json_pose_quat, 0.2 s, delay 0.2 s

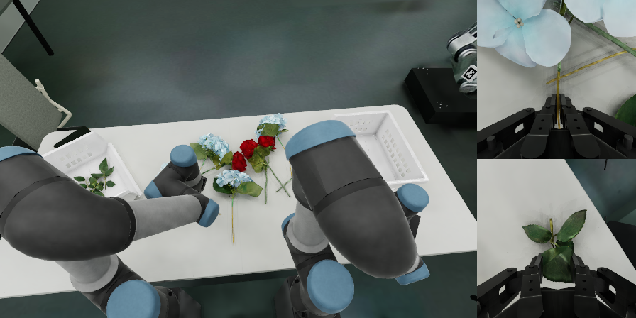R 178 -503 34, -1 0 -100, -80 60 1, 30. L 384 120 30, 0 0 -100, 77 -64 0, 4. Camera -99 -19 976, 57 -4 -82, -9 -100 -2
{"right": {"position": [0.178, -0.503, 0.034], "rotation": [0.003, 0.448, -0.894, -0.002], "gripper": 0.030}, "left": {"position": [0.384, 0.120, 0.030], "rotation": [0.001, -0.905, -0.425, 0.002], "gripper": 0.004}}

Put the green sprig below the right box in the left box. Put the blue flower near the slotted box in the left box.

{"right": {"position": [0.180, -0.501, 0.043], "gripper": 0.000}, "left": {"position": [0.392, 0.155, 0.097], "rotation": [-0.006, -0.890, -0.456, 0.009], "gripper": 0.000}}
